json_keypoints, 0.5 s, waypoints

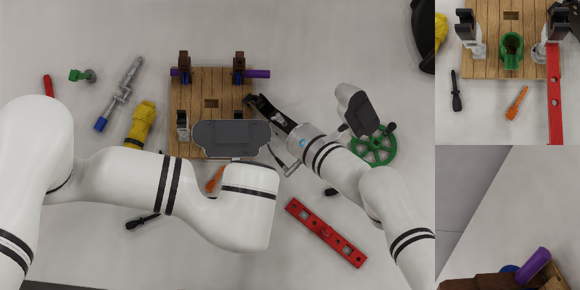R 472 -9 26, 59 59 -55, -27 -50 -82, 0. L 275 -3 92, 16 1 -99, 8 -100 0, 16. Camera 105 10 1018, 27 3 -96, 10 -99 0
{"right": {"points": [401.1, -79.5, 92.2, 474.7, -3.7, 34.5, 469.4, -13.7, 18.0]}, "left": {"points": [255.6, -4.6, 210.7, 276.2, -20.9, 92.2, 273.2, 14.7, 92.2]}}

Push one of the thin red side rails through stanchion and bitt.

{"right": {"points": [399.6, -81.4, 88.9, 472.9, -6.5, 29.6, 467.5, -16.8, 13.3]}, "left": {"points": [265.3, -4.1, 210.1, 285.4, -18.1, 91.6, 282.7, 12.6, 91.5]}}
